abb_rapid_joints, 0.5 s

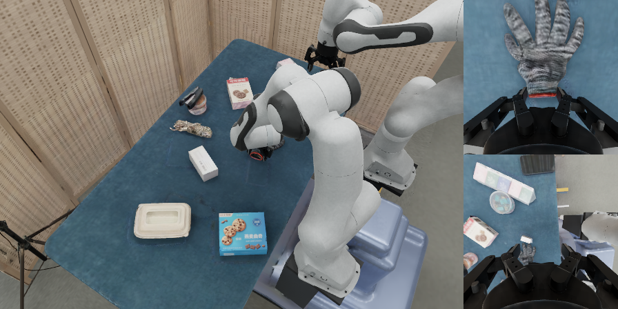R joints 1 -40 0 -154 -1 113 45, 327 -248 304, -2 -1 -100, -100 -2 2, 85. L joints -14 21 -13 -143 15 162 -3, 406 24 16, 0 0 -100, -99 -14 0, 59. Camera -11 731 1176, 35 -45 -82, -79 -62 0
T_ROB_R: MoveAbsJ [0.9,-40.2,-0.4,-154.0,-0.9,112.7,45.0], vmax, fine, tool0;
T_ROB_R: g_MoveTo 84.9;
T_ROB_L: MoveAbsJ [-13.8,20.8,-12.7,-142.6,15.2,161.9,-3.2], vmax, fine, tool0;
T_ROB_L: g_MoveTo 59.1;

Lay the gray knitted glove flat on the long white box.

T_ROB_L: MoveAbsJ [-12.1,16.8,-15.0,-143.6,12.5,159.2,-1.1], vmax, fine, tool0;
T_ROB_L: g_MoveTo 18.8;
